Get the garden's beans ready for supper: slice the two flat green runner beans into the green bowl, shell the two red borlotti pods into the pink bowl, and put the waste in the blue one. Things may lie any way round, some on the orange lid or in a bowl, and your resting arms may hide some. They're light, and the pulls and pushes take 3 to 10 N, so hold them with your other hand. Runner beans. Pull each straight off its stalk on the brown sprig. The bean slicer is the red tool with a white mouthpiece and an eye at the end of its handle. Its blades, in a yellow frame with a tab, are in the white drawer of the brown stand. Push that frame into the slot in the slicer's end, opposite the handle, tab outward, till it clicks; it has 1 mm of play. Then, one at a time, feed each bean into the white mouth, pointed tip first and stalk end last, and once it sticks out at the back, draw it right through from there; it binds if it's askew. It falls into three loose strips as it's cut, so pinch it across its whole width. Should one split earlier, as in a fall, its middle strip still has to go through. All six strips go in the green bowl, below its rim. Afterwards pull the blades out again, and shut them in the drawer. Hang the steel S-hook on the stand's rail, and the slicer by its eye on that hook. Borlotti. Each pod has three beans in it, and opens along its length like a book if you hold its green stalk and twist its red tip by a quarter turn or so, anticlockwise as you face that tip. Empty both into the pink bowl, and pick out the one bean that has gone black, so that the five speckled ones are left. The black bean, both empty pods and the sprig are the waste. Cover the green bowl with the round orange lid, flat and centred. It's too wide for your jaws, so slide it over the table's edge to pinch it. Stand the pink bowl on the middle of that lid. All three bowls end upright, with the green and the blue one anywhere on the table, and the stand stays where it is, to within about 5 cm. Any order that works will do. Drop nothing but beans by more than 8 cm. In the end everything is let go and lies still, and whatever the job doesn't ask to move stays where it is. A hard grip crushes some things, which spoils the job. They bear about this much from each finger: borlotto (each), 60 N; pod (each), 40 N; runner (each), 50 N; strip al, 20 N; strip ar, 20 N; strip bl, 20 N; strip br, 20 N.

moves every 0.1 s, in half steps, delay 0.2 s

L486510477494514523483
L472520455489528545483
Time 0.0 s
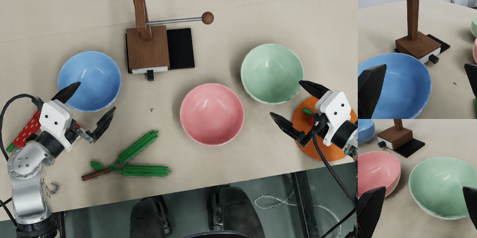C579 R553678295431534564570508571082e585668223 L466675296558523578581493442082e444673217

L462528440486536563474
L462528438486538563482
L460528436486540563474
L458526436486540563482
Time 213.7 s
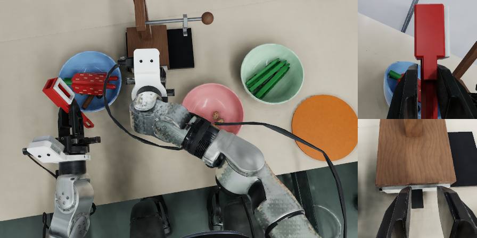C579 R488693314500567574600499501026e532657261 L454672294492494599586450504015e443671204

R513456445537428508500 L562500498494522461490
R519460448541424510505 L562498498494524463490
R517460447541422510505 L562496498496524463490
R517462447543422508505 L562498498496524463490
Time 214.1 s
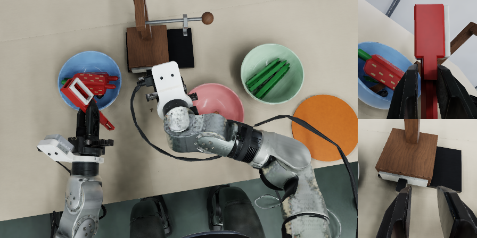C579 R496686308472550582594497534028e553660262 L463671294503497600573432496015e445673204

R517462449543424508500 L562498498496526461490
R519462450548428503500 L560496498498528464490
R519462452550432499500 L561496496498528464490
R517468453555436491500 L559496496497528466490
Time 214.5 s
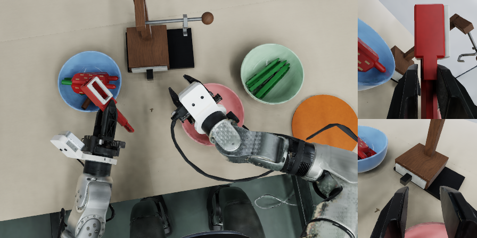C579 R502681302437529572571485569033e573657256 L472670293516496599556418488015e446674205

R516472455558442488500 L559498494497530466490
R518480460562450480500 L557498494499532466490e518516506
R520486460563456476500 L557498494499532466490e521520506
R516492461565462472500 L553496495499532468490
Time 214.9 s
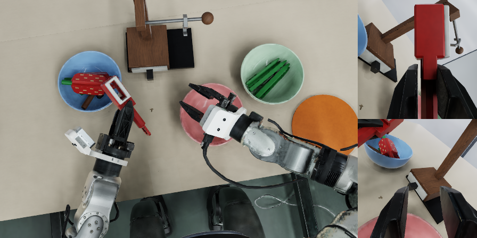C579 R506675295416513552541454579033e582652250 L481669293530492595536408481015e447676207

R514496463565466470500 L551496495501534470490
R512500465567470469500 L549496493501534470490
R513498469569474469500 L551500491499534468490e525520513
R513496471569476469500 L551498491499534468490e533524513
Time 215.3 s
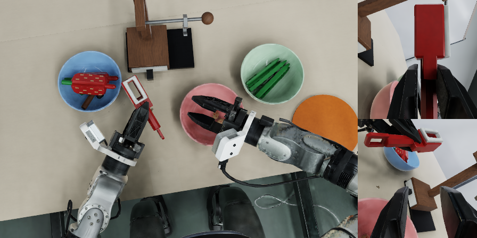C579 R508673289407511536513421559033e585648248 L489668292545484588515404475015e450679209

R511494469569474471500 L549496491501534468490
R509492467569474471500 L547494491503534472490
R509492469571474471500 L549494489501536470490
R509490471571474471500 L549494489501536468490
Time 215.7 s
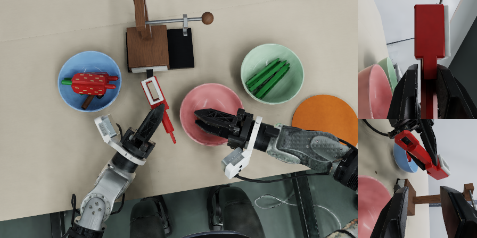C579 R510672284405517526489403521033e587644246 L496668291556475579494404474015e455682212

R509488473571474471500 L547494489501536468490
R506490484548484483500 L533496491500524478490
R503492494523494494500 L519496494499514488490
R500494502 L509494495501506494490
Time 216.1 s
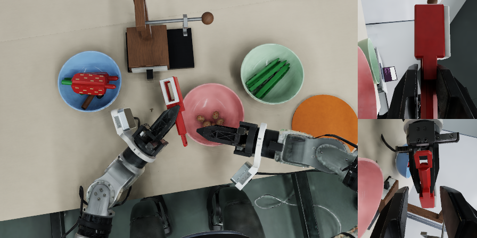C579 R512671279405525517471407479033e588640244 L503668290564465568474406476015e459684216

R500496504 L506492497501504494490
R502496504 L506490497501504494490
R502496504 L506492497500504496490
L504492496
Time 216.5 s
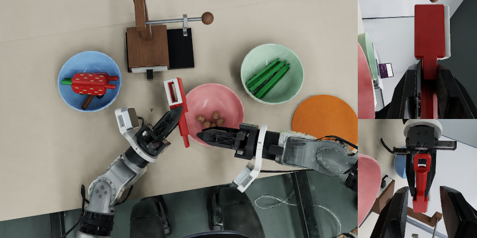C579 R512671279405525517471407476033e588640244 L503668290564465568473407477015e460685216

L504496498
L502496498
hold
hold
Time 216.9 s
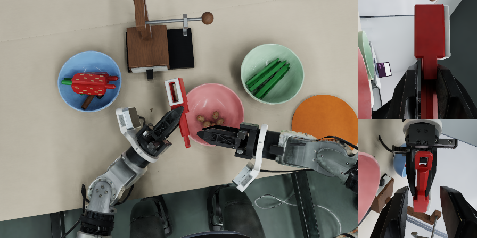C579 R512670279405524518472407476033e589640244 L504668290565464567472407477015e460685216

hold
hold
R486502503
R475504506500498498500
R473504505
